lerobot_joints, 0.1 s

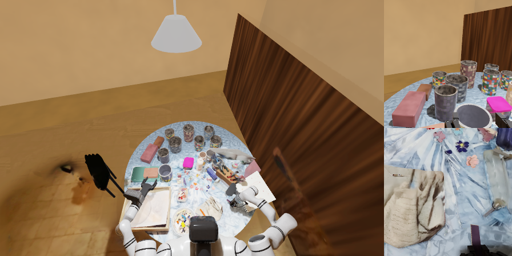R joints 23 83 -116 -90 -120 -75 163, 316 -271 49, 12 13 -98, 73 -69 -1, 14. L joints 9 -121 56 104 103 62 -120, 426 313 245, 92 -29 -28, -30 -95 2, 62. Camera -46 60 1306, 67 -3 -74, -3 -100 1
{"right_j1.pos": 22.9, "right_j2.pos": 82.6, "right_j3.pos": -115.6, "right_j4.pos": -89.6, "right_j5.pos": -120.0, "right_j6.pos": -74.8, "right_j7.pos": 162.8, "right_grip.pos": 22, "left_j1.pos": 9.1, "left_j2.pos": -121.3, "left_j3.pos": 55.6, "left_j4.pos": 103.6, "left_j5.pos": 103.2, "left_j6.pos": 61.8, "left_j7.pos": -119.5, "left_grip.pos": 100}

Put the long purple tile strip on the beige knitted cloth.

{"right_j1.pos": 24.0, "right_j2.pos": 86.1, "right_j3.pos": -118.3, "right_j4.pos": -100.1, "right_j5.pos": -126.4, "right_j6.pos": -80.3, "right_j7.pos": 178.4, "right_grip.pos": 0, "left_j1.pos": 9.1, "left_j2.pos": -121.3, "left_j3.pos": 55.6, "left_j4.pos": 103.6, "left_j5.pos": 103.2, "left_j6.pos": 61.8, "left_j7.pos": -119.5, "left_grip.pos": 100}
